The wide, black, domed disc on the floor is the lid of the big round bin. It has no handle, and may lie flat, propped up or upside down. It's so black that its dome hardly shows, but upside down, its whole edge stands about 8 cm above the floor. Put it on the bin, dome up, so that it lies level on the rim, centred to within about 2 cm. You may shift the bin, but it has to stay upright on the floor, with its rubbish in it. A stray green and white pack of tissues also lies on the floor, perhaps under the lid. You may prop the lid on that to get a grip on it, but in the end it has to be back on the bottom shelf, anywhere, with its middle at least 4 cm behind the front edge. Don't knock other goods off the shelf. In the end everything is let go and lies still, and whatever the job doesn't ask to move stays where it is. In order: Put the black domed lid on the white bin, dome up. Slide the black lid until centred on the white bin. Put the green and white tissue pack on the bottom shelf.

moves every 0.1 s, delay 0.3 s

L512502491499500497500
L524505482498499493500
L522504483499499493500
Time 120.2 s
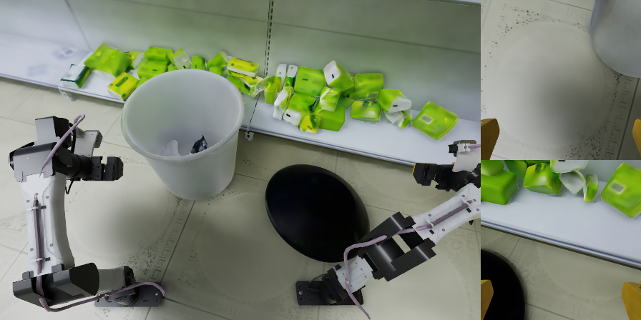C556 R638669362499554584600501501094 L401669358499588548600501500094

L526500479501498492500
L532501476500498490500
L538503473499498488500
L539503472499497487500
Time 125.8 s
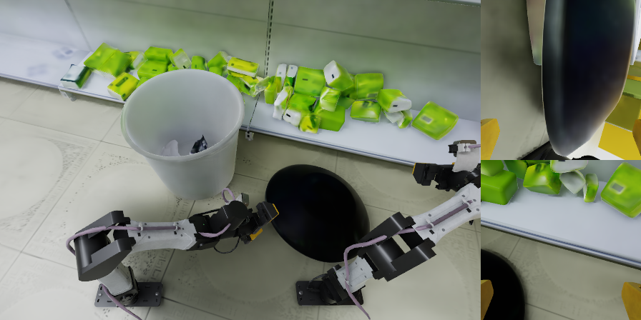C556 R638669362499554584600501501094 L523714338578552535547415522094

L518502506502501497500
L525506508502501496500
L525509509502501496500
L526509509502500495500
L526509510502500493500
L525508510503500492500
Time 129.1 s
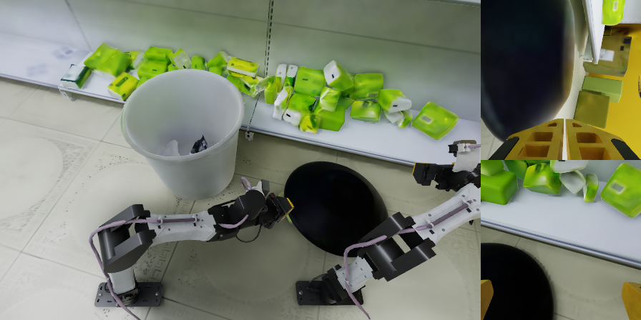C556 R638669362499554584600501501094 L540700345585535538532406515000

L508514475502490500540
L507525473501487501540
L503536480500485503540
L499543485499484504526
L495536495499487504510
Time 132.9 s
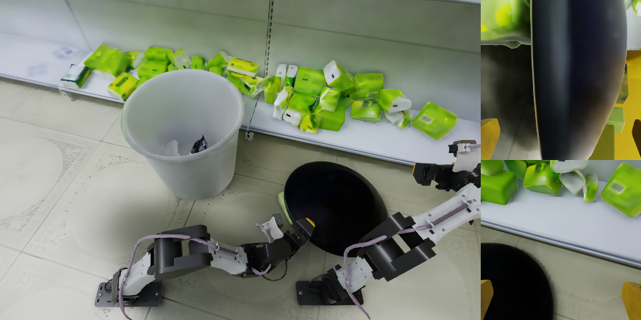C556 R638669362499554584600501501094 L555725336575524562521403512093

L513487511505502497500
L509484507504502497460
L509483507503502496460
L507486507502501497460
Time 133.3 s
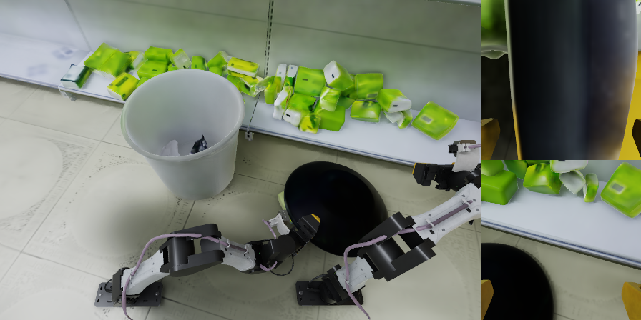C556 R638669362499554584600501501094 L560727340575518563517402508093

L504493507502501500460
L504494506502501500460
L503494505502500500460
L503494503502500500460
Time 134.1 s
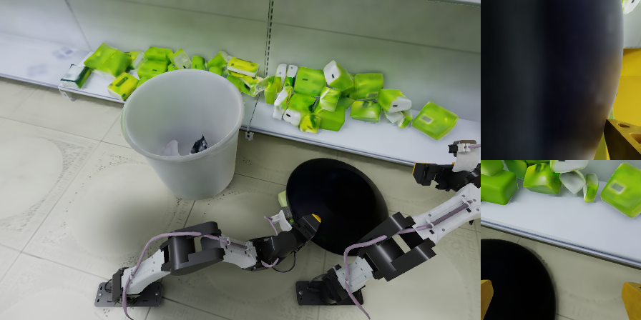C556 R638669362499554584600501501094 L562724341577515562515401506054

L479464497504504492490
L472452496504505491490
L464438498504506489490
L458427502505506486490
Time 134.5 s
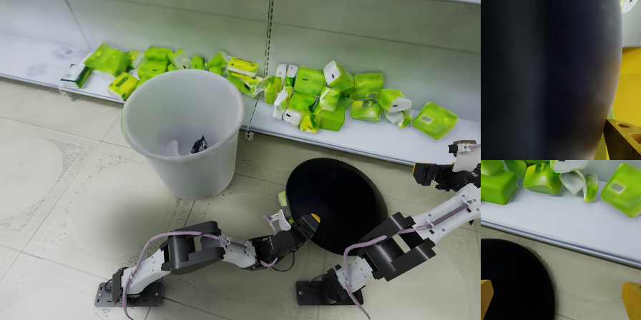C556 R638669362499554584600501501094 L561724342578514561514401504053

L470431501504504486490
L470424501504504483490
L466418499505505482490
L472427497504505483490
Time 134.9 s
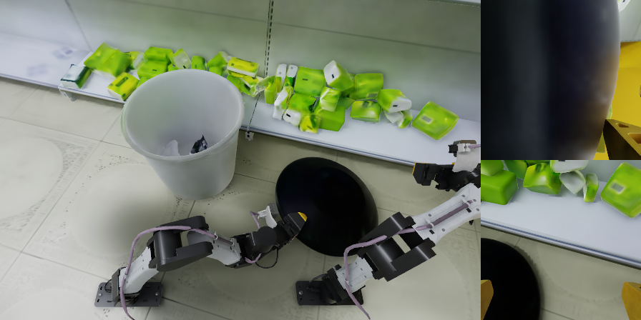C556 R638669362499554584600501501094 L551721342581514557515401502053

L473420499504505483490
L471417499504506483490
L476428496503505485490
L479420496504505484490
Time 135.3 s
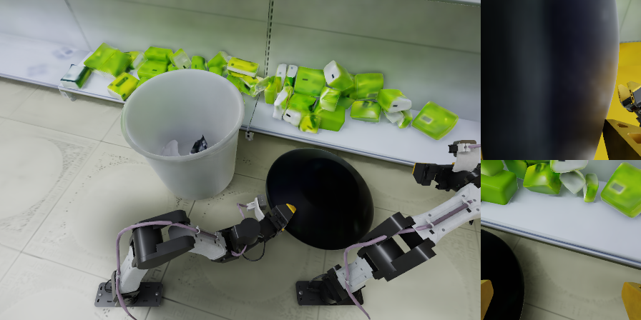C556 R638669362499554584600501501094 L541710345583507556510400499052

L479417495504505485490
L482428494503505486490
L483418495504504484490
L484413496503504485490
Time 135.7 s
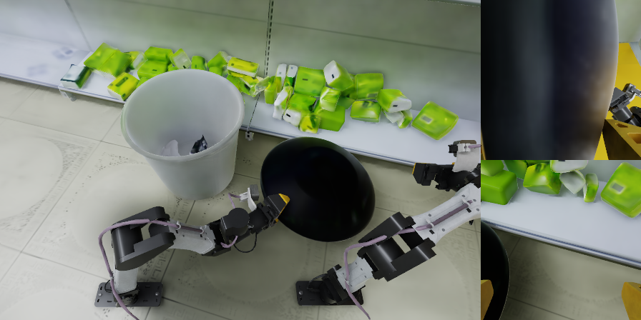C556 R638669362499554584600501501094 L535698347584503554506400498052

L488423495503503486490
L491424494504503483490
L494428493505502482490
L491415494505503482490
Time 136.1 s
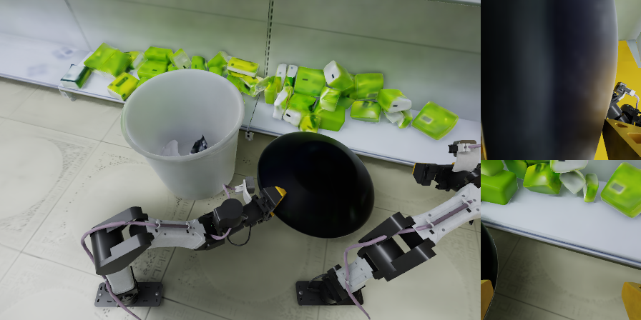C556 R638669362499554584600501501094 L532690348585505552507400498052

L491419495504502483490
L490421495505502481490
L491425494505501481490
L489414495505502482490
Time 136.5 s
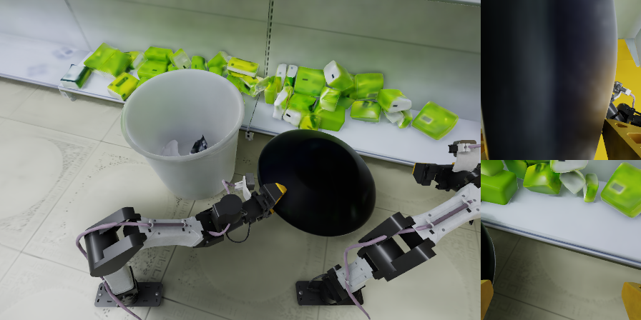C556 R638669362499554584600501501094 L532686348586505551507400498052

L489417495504502482490
L488418494505502481490
L489423492505501480490
L487412493505502481490
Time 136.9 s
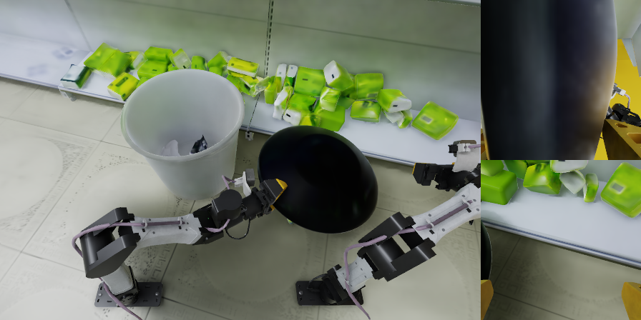C556 R638669362499554584600501501094 L532681349586505550507400498052

L488418493504502483490
L487420492505502482490
L487424491505501481490
L485412493505502481490
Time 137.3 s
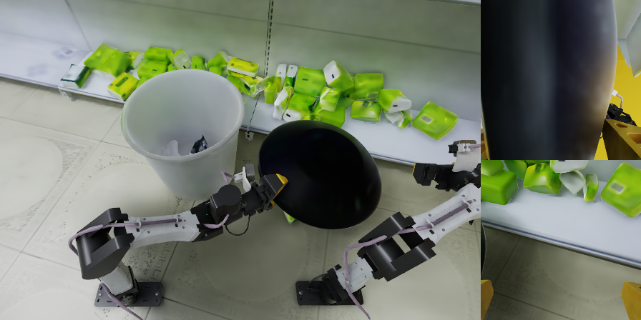C556 R638669362499554584600501501094 L532676350587504550506400498052

L485416493504502482490
L484418492505502481490
L484424490505502481490
L484417490505502482490
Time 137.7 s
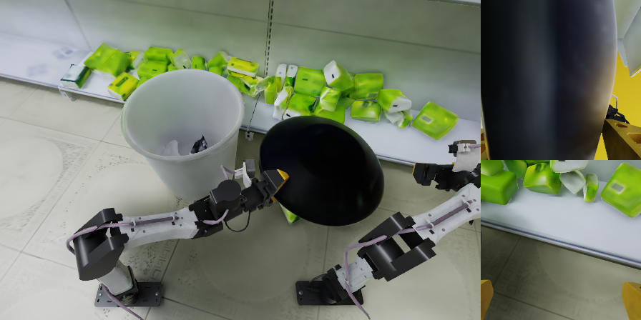C556 R638669362499554584600501501094 L532671351587503550505400498052

L485422491504502483490
L484423491505502482490
L483427489505501481490
L482417490505502481490
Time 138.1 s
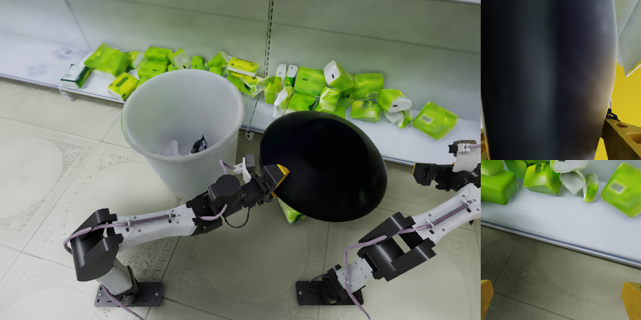C556 R638669362499554584600501501094 L532667352587502549504400497052

L483420490504502482490
L482421490505502482490
L482427488505501482490
L482433487504502483490
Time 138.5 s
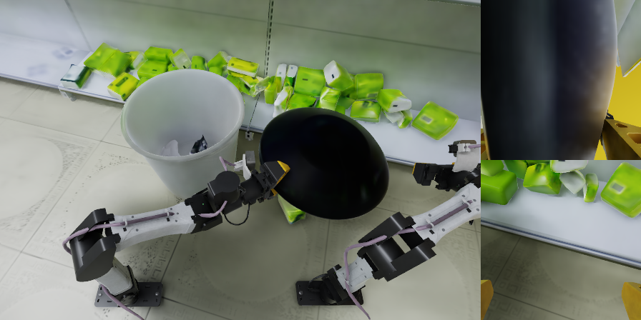C556 R638669362499554584600501501094 L532663352587502549504400497052

L483436488504502483490
L483436488504501483490
L484439489504501484490
L486450491504501487490
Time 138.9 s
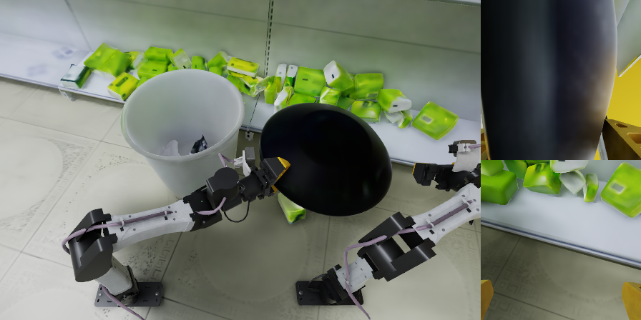C556 R638669362499554584600501501094 L531660353587500549502400496051

L491471493502501493490
L497494497
L504512501498500503490
L506518502498500504490
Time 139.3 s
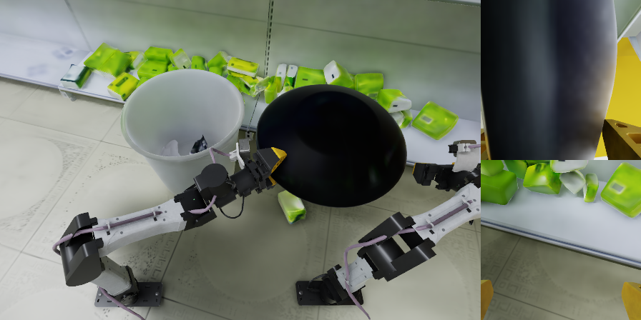C556 R638669362499554584600501501094 L527643350587485548487401492051

L506516502498500503490
L505515502499500503490
L505515502499500503490
L505515503499500503490
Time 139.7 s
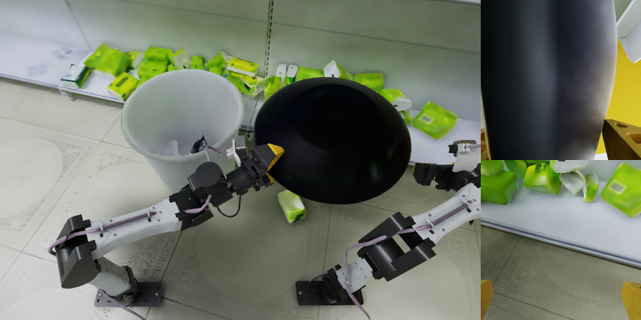C556 R638669362499554584600501501094 L526640349586482547484402492051

L504514502499500503490
L502510501
L501507500
L500504500
L500503500
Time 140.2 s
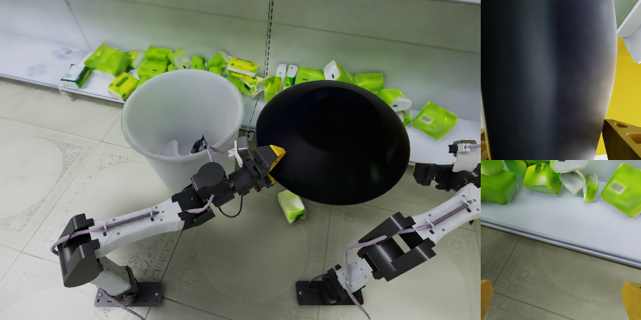C556 R638669362499554584600501501094 L527642350587484547486401493051

hold
hold
hold
hold
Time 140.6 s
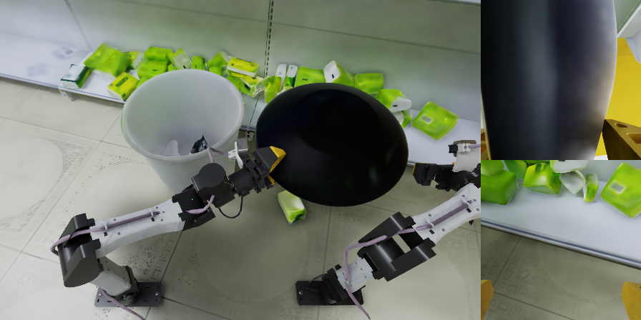C556 R638669362499554584600501501094 L527644350587485548487401493051

L485498500500497500490
L470497500500494500490
L469494499500493500490
L458480499502491497490
L449469500503489494490
L441470501503488495490
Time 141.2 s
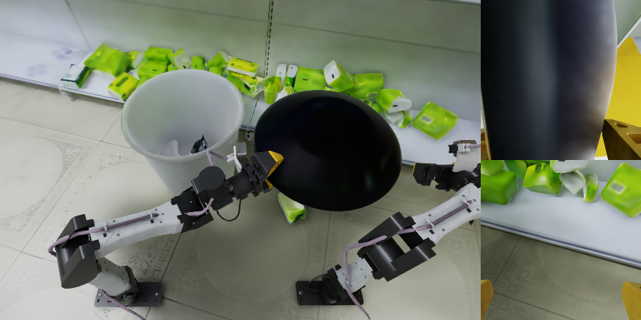C556 R638669362499554584600501501094 L526648349587489548490401495051

L454474502503489495490
L457479503502489496490
L456486502501489498490
L449490501500489499490
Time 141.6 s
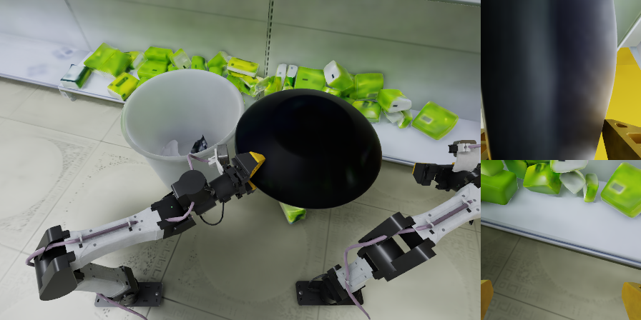C556 R638669362499554584600501501094 L515647349584490553491401495051

L459487502501490498490
L457482502502490496490
L455483501502489497490
L449488500501489498490
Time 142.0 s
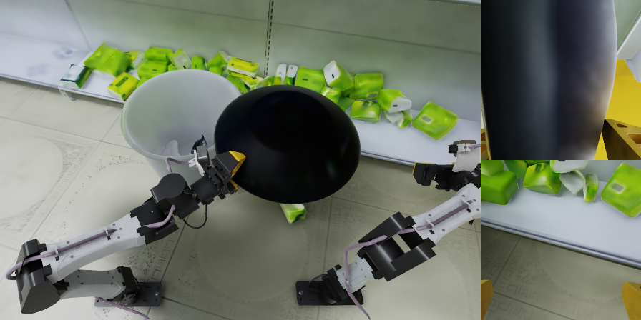C556 R638669362499554584600501501094 L503645349579490560492400494051

L460488500502491498490
L459488501502490498490
L457490501501490499490
L451493500500489500490
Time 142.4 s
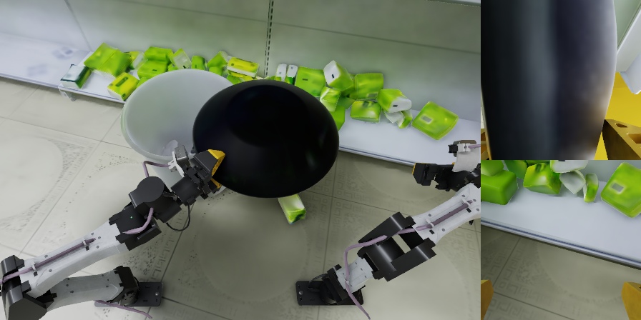C556 R638669362499554584600501501094 L489642349573489568491401493051

L463491500501491498490
L462490501502491497490
L459494504501490499490
L453498505500489500490
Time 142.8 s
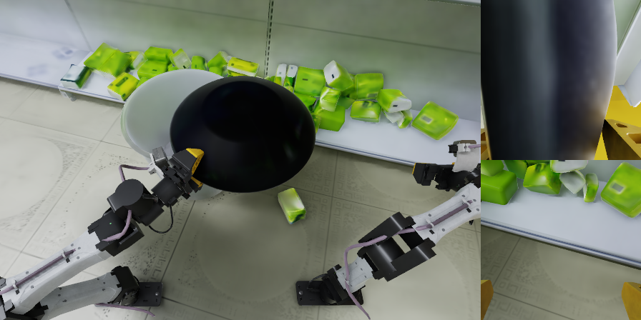C556 R638669362499554584600501501094 L477641349566489575493401492051

L466497502501492499490
L468496502501493498490
L466499504500492499490
L458503508499490500490
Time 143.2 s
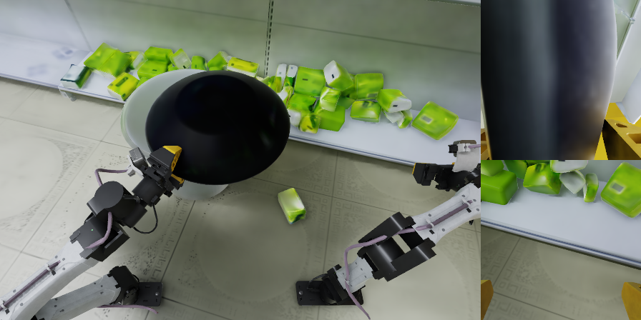C556 R638669362499554584600501501094 L464640352556489582493401491051

L469501504500493499490
L471501504500494498490
L472503504500494498490
L470505505499494498490
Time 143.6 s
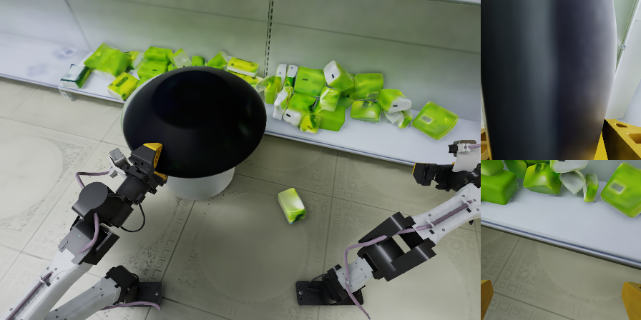C556 R638669362499554584600501501094 L453641354548489587495401490051

L478504503499495498490
L487508500
L494512497
L495514497500501498490
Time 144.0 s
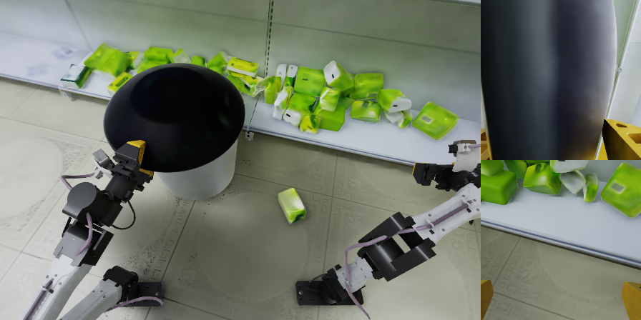C556 R638669362499554584600501501094 L441642358537488592496401489051

L497508497
L498504496
L497502496
L497503496
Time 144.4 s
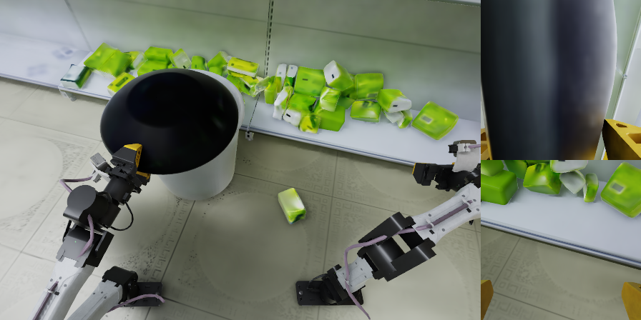C556 R638669362499554584600501501094 L439647358536490593496401491051

L497504497
L497506498
L497506498
L497505498
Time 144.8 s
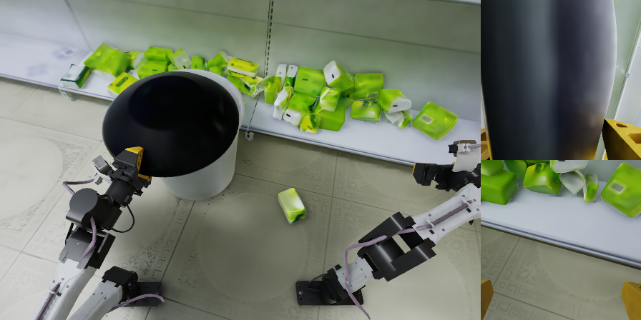C556 R638669362499554584600501501094 L439649358537489592496401490051

L498504499
L498504499
L498504499
L498503499
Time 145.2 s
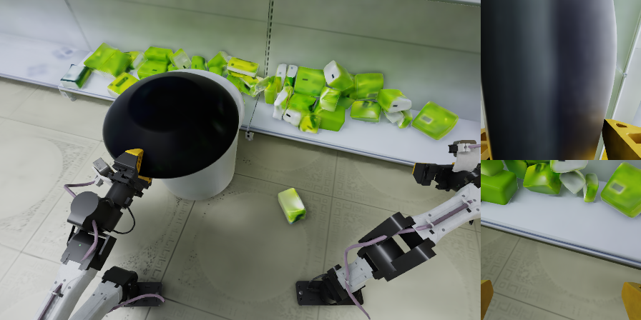C556 R638669362499554584600501501094 L439650357536487592494401489051

L498503500
L499503500
L499503500
L499503500
L499503501
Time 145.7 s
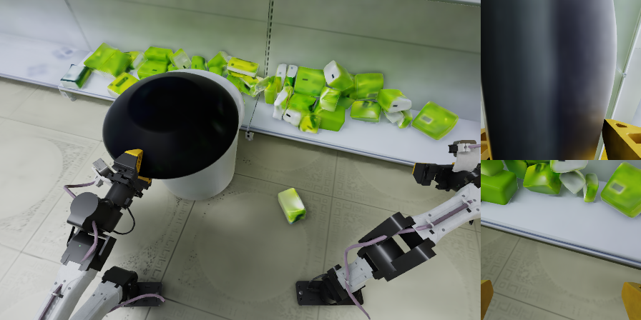C556 R638669362499554584600501501094 L438651357536487592494401489051

L499502501
L499502501
L499502501
L500502501
L500502501
L500502501
L500502501
L500502501499500501528
L500502501499500501528
L500501501499500501523
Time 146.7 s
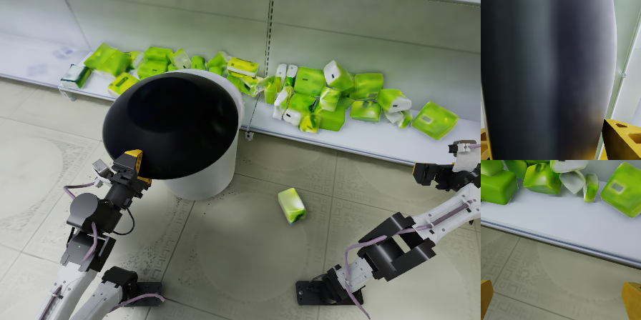C556 R638669362499554584600501501094 L438651357536487592493401489051

L501502501
L501502502
L501501502
R494503500 L496501489494499502500
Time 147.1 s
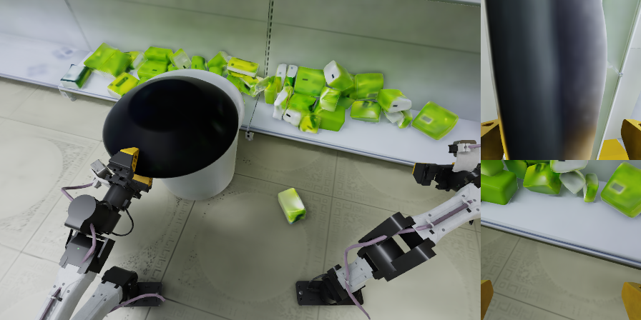C556 R638669362499554584600501501094 L438650356536486592493401487078

R488506500499499500500 L491501476489498505500
R483509498498498500500 L486489462490498506510
R479506499498498498500 L484482457491497506510
R483501499499498497500 L489480469496498504505
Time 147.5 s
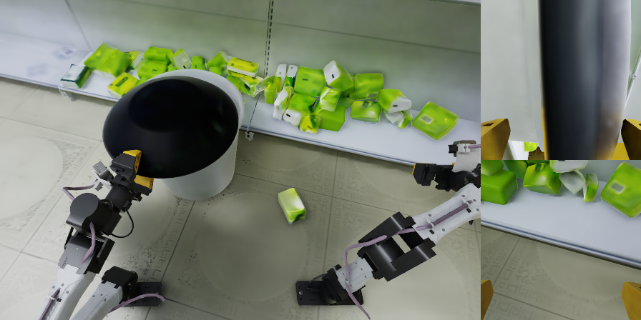C556 R638670361499554584600501501094 L437654355536496593497400497078

R481502499498498497500 L493482481495498504500
R478506499498498497500 L494491487489499505500
R472511499497497497500 L496495492485499506500
R471511498497497497500 L499495496484500506500
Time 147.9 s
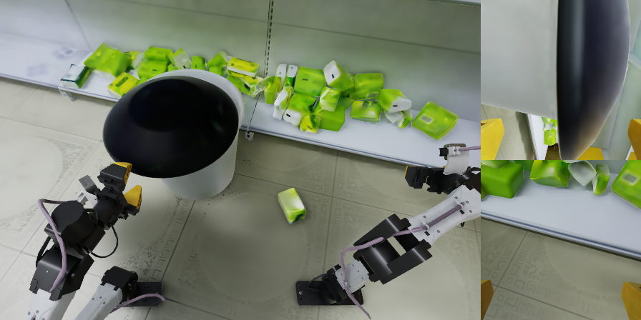C556 R633673361497556583600503502094 L433654343534513593504401513088

R471510498496497497500 L500496497483500506500
R472511498496497497500 L499497498483500507500
R472512498496498497500 L499497498484500507500
R473513498497498498500 L499497498484500507500
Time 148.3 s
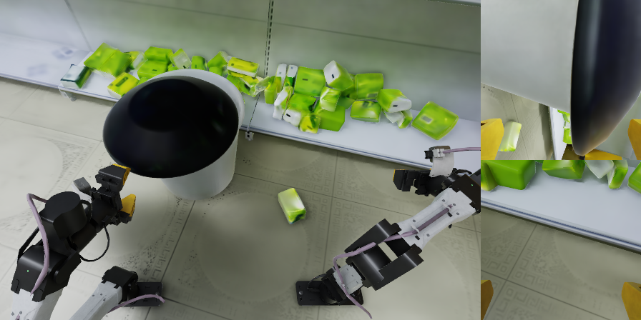C556 R625677361494558581600502506094 L432655339531536588512407534088

R473513497497498498500 L499497498484500506500
R473514498496498498500 L499497498484500506500
R473514498496498498500 L499498498484500506500
R473514498496499499500 L500498498484500506500
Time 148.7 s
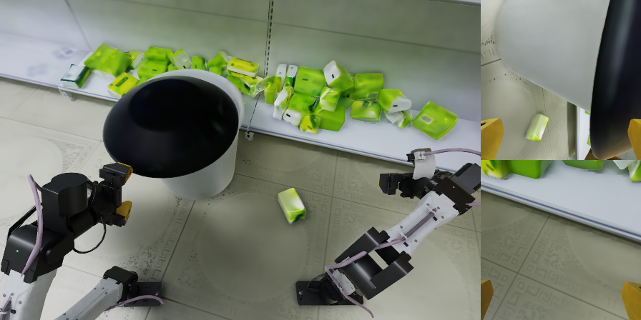C556 R617681361492561579600501509094 L431657338527557578519418553088

R474514497496499499500 L500497501496517518500
R474514497496499499500 L501495503508534529500
R474515497496499498500 L500495500515549538500
R474515497496499498500 L499495498518556543500
